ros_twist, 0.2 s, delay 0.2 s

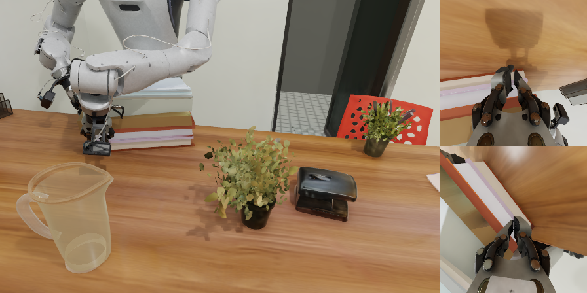R 242 -133 63, 27 57 -78, -40 -66 -63, 0. L 414 -9 42, -19 -24 -95, 37 -92 16, 0. Camera 1110 466 498, -86 -12 -50, -16 99 4

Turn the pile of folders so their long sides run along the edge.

right_twist: {linear: {x: -0.025, y: 0.008, z: 0.002}, angular: {x: 0.00, y: 0.06, z: -0.06}}
right_gripper: {position: 0.000}
left_twist: {linear: {x: -0.018, y: -0.006, z: 0.000}, angular: {x: 0.00, y: 0.00, z: -0.07}}
left_gripper: {position: 0.000}
